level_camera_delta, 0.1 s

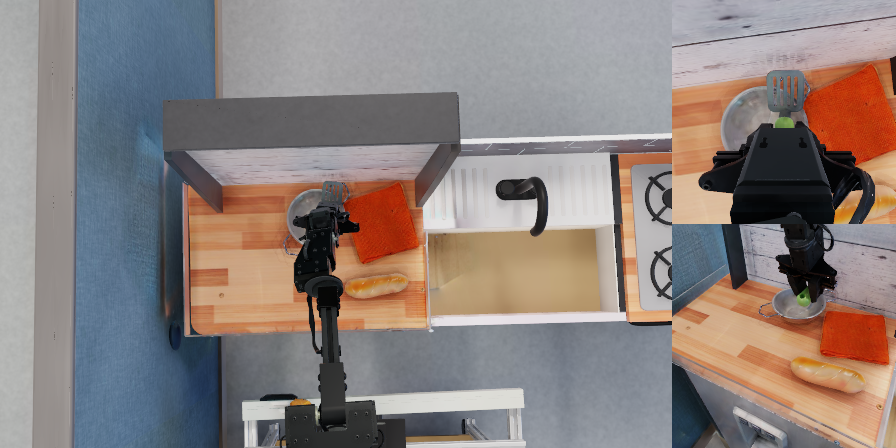R -14 1093 116, 5 96 29, 99 -1 -11, 20. Camera 1156, 0 100 10, 100 0 0

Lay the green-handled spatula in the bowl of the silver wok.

R492501501502507500488
